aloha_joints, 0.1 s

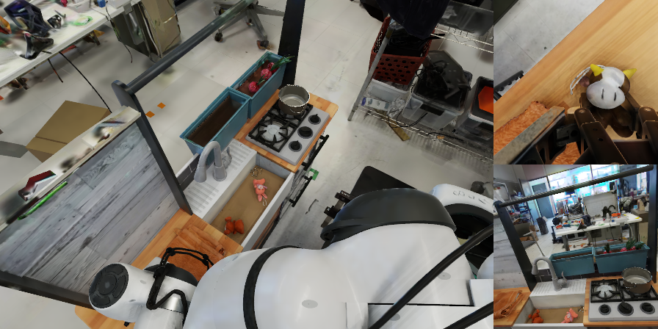R joints 37 71 -6 -74 11 142 64, 579 371 17, -5 0 -100, 61 79 -3, 37. Camera 369 302 841, 32 -44 -84, -80 -59 0
[0.650, 1.248, -0.113, -1.296, 0.199, 2.486, 1.110, 0.40]

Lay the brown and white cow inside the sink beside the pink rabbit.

[0.653, 1.239, -0.112, -1.306, 0.199, 2.486, 1.113, 0.00]
